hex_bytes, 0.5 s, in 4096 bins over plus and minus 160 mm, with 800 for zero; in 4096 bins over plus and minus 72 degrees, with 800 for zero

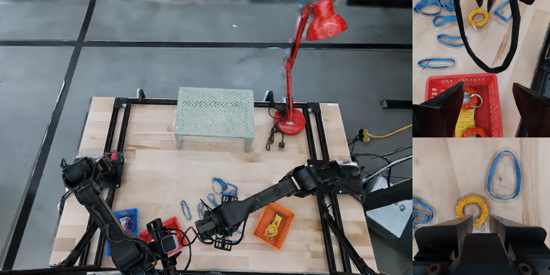R 79 971 105, 2 100 1, -18 2 -98, 19. L -97 908 32, 54 81 23, 37 1 -93, 52. Camera 1019, 1 90 43, 100 -1 0

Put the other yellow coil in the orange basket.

7F281898C8097FE804BDB80080080080080080057F
